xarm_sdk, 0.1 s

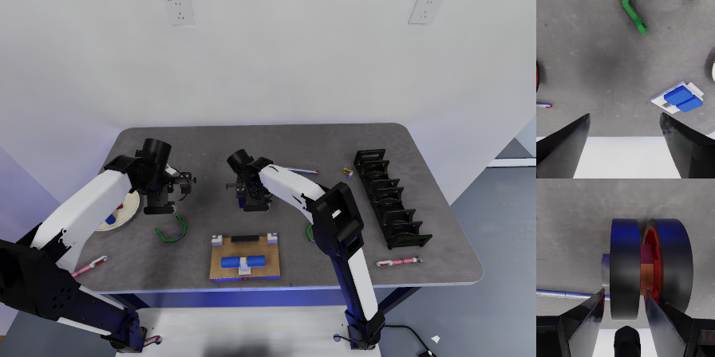R 434 -10 103, 50 4 -86, -3 100 3, 35. L 374 227 191, 50 1 -86, -3 100 0, 66. Camera -126 -53 815, 64 -1 -76, -1 -100 0
right.set_servo_cartesian([434.0, -9.9, 102.7, 178.0, 30.2, -179.1])
right.set_gripper_position(336)
left.set_servo_cartesian([373.7, 226.9, 190.5, -179.7, 30.3, -178.0])
left.set_gripper_position(637)

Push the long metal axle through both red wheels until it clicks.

right.set_servo_cartesian([427.3, -11.3, 103.7, 178.4, 28.9, -178.7])
right.set_gripper_position(348)
left.set_servo_cartesian([373.7, 226.8, 190.4, -179.7, 30.2, -177.9])
left.set_gripper_position(638)
